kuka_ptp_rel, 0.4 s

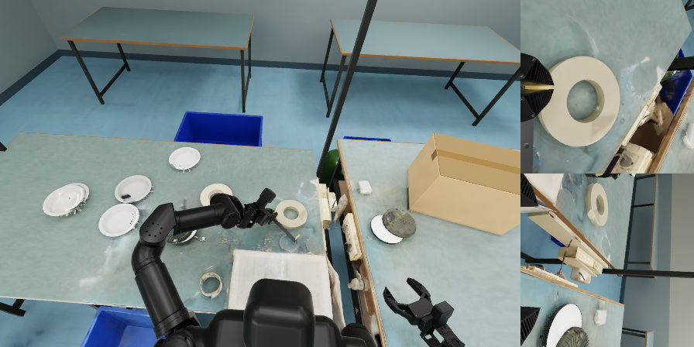R joints 35 -8 -74 -143 -33 41 68, 263 -444 141, 90 35 -27, 37 -93 1, 94. L joints 70 144 66 -102 112 28 18, 551 -4 74, 49 -51 -71, -72 -70 1, 3. Camera -65 49 1087, 65 2 -76, 6 -100 3

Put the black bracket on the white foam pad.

L: PTP_REL {A1 -1.39, A2 -7.32, A3 -1.22, A4 -8.55, A5 -7.19, A6 1.11, A7 -6.29}
L: GRIP(0.0)
